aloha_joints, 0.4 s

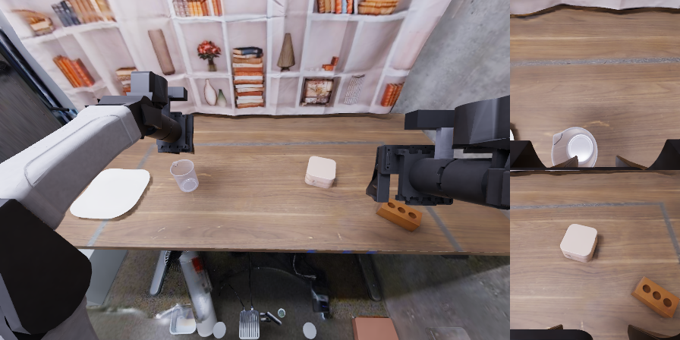R joints 0 73 72 -43 0 1, 334 -252 216, 73 -1 -68, -2 -100 -1, 74. L joints -1 115 109 -40 1 0, 517 239 174, 70 -2 -72, -2 -100 1, 43. Camera 89 22 545, 69 2 -72, 1 -100 -1
[-0.019, 2.002, 1.896, -0.697, 0.009, -0.004, 0.58, -0.006, 1.267, 1.255, -0.742, 0.007, 0.019, 1.00]

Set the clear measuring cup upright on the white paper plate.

[-0.020, 2.037, 1.893, -0.748, 0.003, 0.000, 0.57, -0.006, 1.267, 1.255, -0.742, 0.007, 0.019, 1.00]
